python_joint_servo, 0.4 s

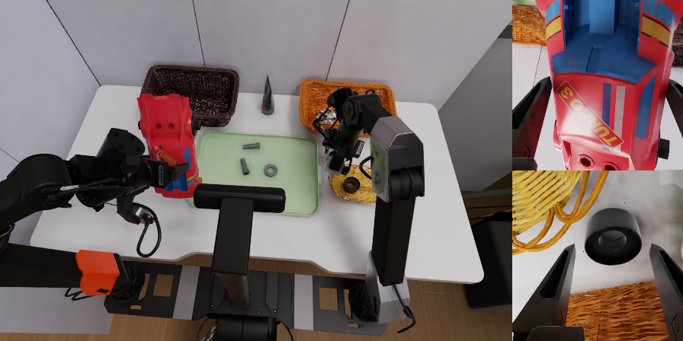R joints 14 124 -103 59 -4 -146, 393 -245 34, 13 -4 -99, 34 94 1, 58. L joints -55 70 -77 50 25 145, 206 180 244, 68 -29 -67, 22 96 -18, 90. Camera -109 -34 799, 49 3 -87, 8 -100 1
right.servo_j([0.245, 2.170, -1.795, 1.036, -0.074, -2.549])
right.gripper.move(0.058)
left.servo_j([-0.963, 1.228, -1.341, 0.874, 0.440, 2.537])
left.gripper.move(0.090)

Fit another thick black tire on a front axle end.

right.servo_j([0.245, 2.173, -1.793, 1.029, -0.073, -2.558])
right.gripper.move(0.030)
left.gripper.move(0.050)
